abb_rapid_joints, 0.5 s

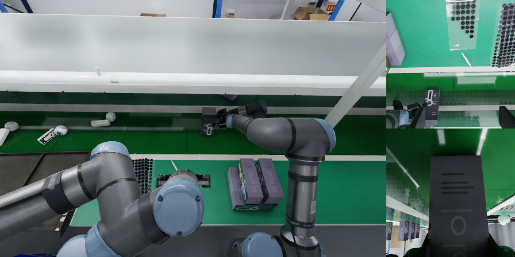R joints -91 -134 -86 -48 155 93, 702 -206 109, 3 91 -42, -100 4 1, 64. L joints -154 -68 -107 -78 121 120, 175 -45 399, 58 0 -82, 0 100 0, 87. Camera -96 -56 932, 67 -3 -75, -1 -100 2
T_ROB_R: MoveAbsJ [-90.7,-133.7,-85.8,-48.1,155.0,92.7], vmax, fine, tool0;
T_ROB_R: g_MoveTo 63.6;
T_ROB_L: MoveAbsJ [-154.0,-67.8,-107.4,-77.9,121.3,120.5], vmax, fine, tool0;
T_ROB_L: g_MoveTo 86.9;

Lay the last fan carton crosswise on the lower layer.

T_ROB_R: MoveAbsJ [-90.8,-121.2,-95.1,-51.2,155.0,92.6], vmax, fine, tool0;
T_ROB_R: g_MoveTo 22.9;
T_ROB_L: g_MoveTo 87.6;
